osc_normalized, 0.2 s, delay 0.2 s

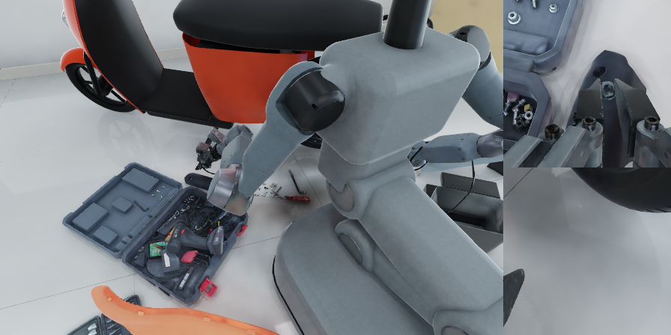R 290 -335 98, 76 22 -60, 28 -96 0, 101. L 520 345 113, 45 51 -73, 74 -67 0, 10. Camera -390 541 1033, 62 -32 -71, -46 -89 0

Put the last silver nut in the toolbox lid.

[0.000, 0.000, 0.000, 0.000, 0.000, 0.000, -1.00, 0.026, 0.191, -0.011, -0.002, 0.004, -0.149, 1.00]
